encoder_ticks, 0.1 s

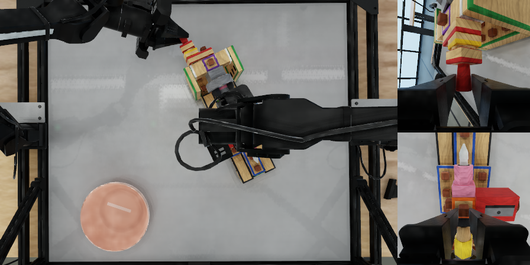R joints -1 107 91 -74 -2 64, 0 -107 142, -3 -1 -100, -42 91 1, 13. L joints 44 112 60 14 45 -77, 225 34 117, -14 -89 -43, -21 45 -87, 18. Camera -5 -6 716, 1 1 -100, -1 -100 -1
2041,3261,3089,1203,2029,2775,13,2544,3327,2728,2202,2554,1176,18

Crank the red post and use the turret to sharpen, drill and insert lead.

2048,3255,3081,1213,2049,2786,0,2544,3354,2726,2226,2562,1183,0
